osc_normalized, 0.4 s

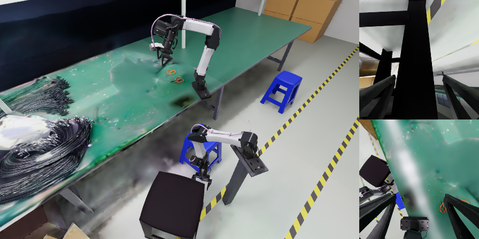R 275 -348 314, 44 2 -90, 0 -100 -2, 90. L 210 231 -384, 36 57 -74, -80 59 7, 90. Camera 520 689 895, -23 -65 -73, -94 34 -1

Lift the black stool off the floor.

[0.000, 0.000, 0.000, 0.000, 0.000, 0.000, -1.00, 0.029, 0.048, -0.066, 0.004, 0.005, 0.006, -1.00]
